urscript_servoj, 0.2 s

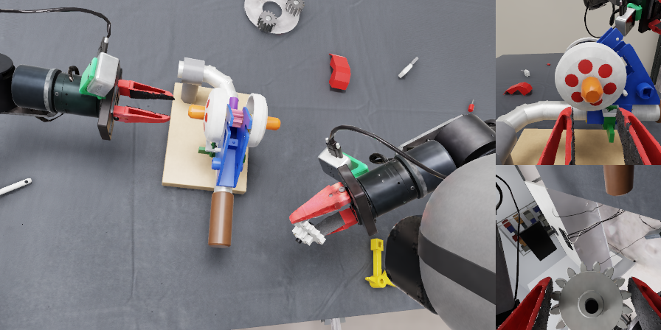R joints 24 137 -41 3 -33 94, 218 -1 244, -31 83 -46, -33 -54 -77, 52. L joints -14 134 -102 -86 65 118, 421 178 182, -14 -99 0, -99 14 -1, 30. Camera 153 198 700, 31 -25 -92, -10 -97 24
servoj([0.4159, 2.3911, -0.7081, 0.0593, -0.5688, 1.6430]) # right
rq_move(109) # right
servoj([-0.2375, 2.3455, -1.7772, -1.4931, 1.1414, 2.0565]) # left
rq_move(172) # left

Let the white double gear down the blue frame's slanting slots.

servoj([0.4366, 2.4292, -0.7225, 0.0829, -0.5490, 1.6578]) # right
rq_move(223) # right
rq_move(170) # left
